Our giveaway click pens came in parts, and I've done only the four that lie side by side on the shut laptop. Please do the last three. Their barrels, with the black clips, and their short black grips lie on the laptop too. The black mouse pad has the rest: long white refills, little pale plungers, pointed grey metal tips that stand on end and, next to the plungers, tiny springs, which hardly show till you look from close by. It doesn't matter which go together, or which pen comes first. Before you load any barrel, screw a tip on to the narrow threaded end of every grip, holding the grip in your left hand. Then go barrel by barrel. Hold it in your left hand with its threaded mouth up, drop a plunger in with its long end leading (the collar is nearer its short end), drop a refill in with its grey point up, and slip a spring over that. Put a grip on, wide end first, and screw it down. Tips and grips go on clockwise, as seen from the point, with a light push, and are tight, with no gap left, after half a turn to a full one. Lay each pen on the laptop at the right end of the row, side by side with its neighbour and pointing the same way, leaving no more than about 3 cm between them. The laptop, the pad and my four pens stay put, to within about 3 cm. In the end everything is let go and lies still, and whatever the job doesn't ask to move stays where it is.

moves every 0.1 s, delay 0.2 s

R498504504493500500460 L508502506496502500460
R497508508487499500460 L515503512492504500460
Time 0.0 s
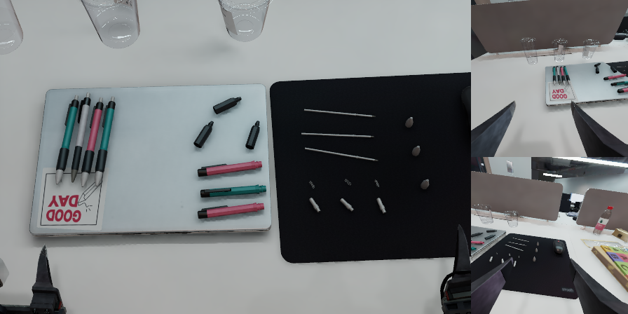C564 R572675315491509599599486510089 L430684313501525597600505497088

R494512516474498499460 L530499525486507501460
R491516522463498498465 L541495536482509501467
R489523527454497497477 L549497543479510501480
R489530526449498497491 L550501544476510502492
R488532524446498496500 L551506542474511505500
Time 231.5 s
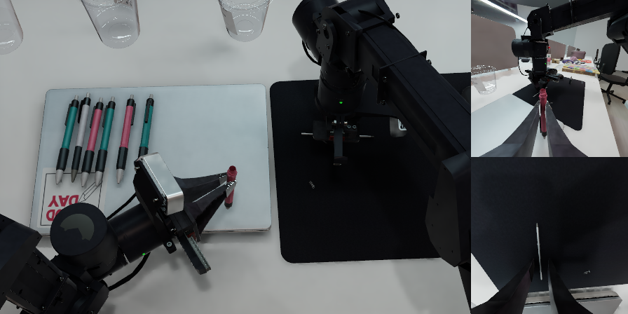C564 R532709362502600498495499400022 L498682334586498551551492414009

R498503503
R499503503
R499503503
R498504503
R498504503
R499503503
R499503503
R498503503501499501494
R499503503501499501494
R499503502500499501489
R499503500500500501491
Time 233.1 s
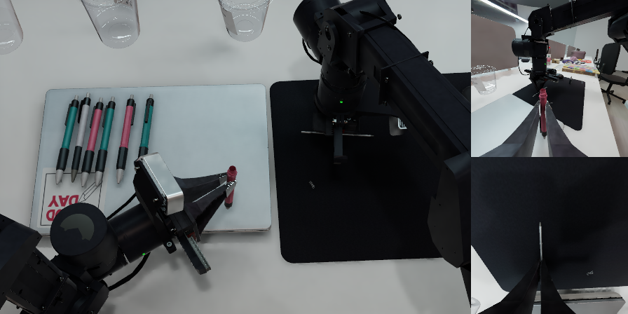C564 R532709364501600500496500400002 L498682334586498551551492414009

R500502498
R500502499
R500502499
R500496498
R500490499
R498476497503495502500
R496463496507489505500
R490455495517476510500
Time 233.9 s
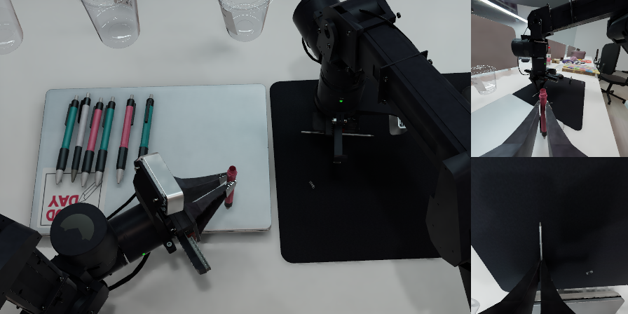C564 R532708363501600499497499400002 L498682334586498551551492414009

R486455495525466514500
R481458496532458515500
R479458498538454515500
R478458498542453512500
R478456499545454509500
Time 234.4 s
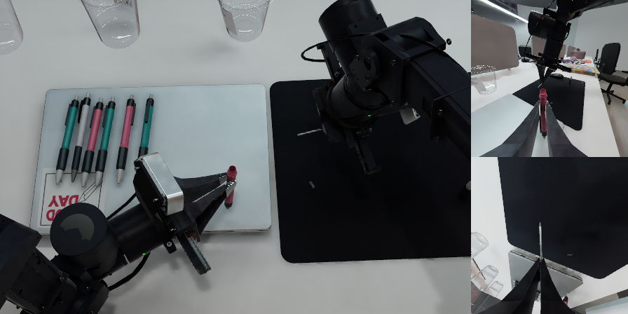C564 R526691356474593526542536417002 L498682334586498551551492414009

R479456498549457506500
R480455497551459504500
R480453497554463502500
R480452496556465501500
R481453494558469499500
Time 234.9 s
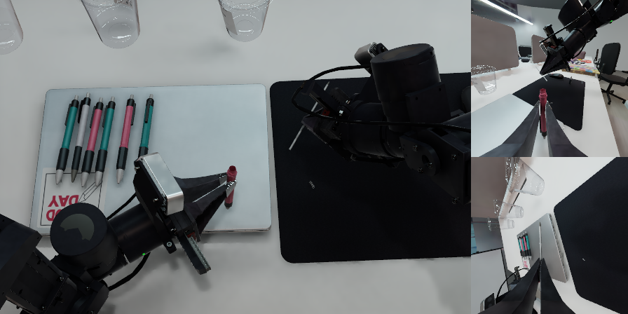C564 R517676351438560551568573497002 L498682334586498551551492414009

R481453492560472498500
R478460487560477498500
R475466483559480499500
R469477476548485499500
R466486472537490500500
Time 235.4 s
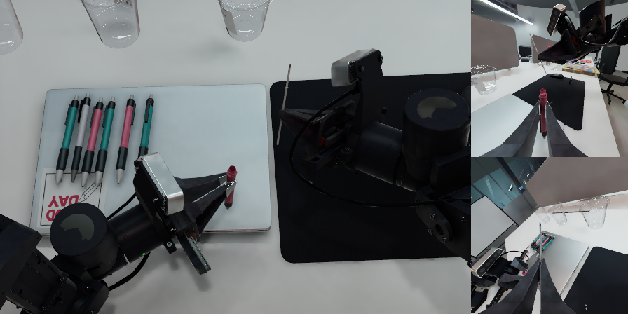C564 R508665343416516551553538576002 L498682334586498551551492414009

R472491477522495501500
R482493486512500502500
R492492495506502502500
R497492499504501502500
R500491502503501501500
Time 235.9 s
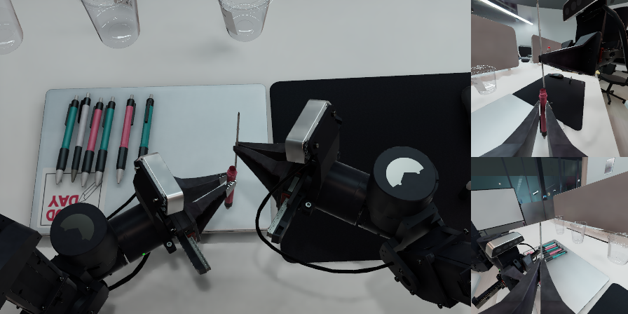C564 R497665333411502545545513588002 L498682334586498551551492414010

R500491502
R500492502
R500491501502500502500
R500492501
R500493501
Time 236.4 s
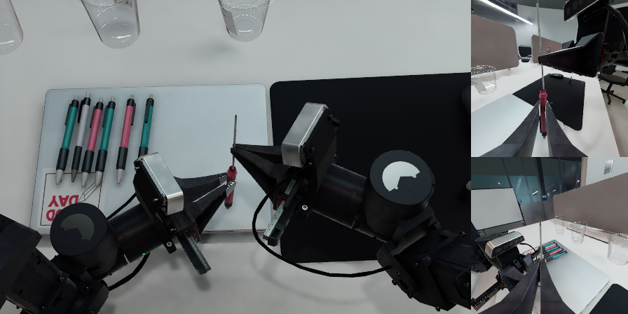C564 R497665333411502546546512588002 L498682334586498551551492414010

R500496500
R501498500
hold
hold
hold
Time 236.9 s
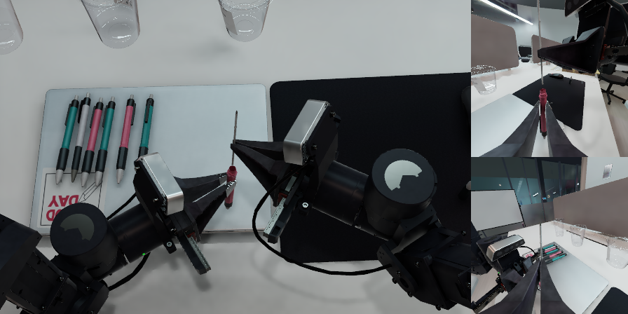C564 R497663334411500546546511588002 L498682334586498551551492414010

hold
R499502499
R499504499
R499509499
R499515498
R498520497
R498521497501500500500
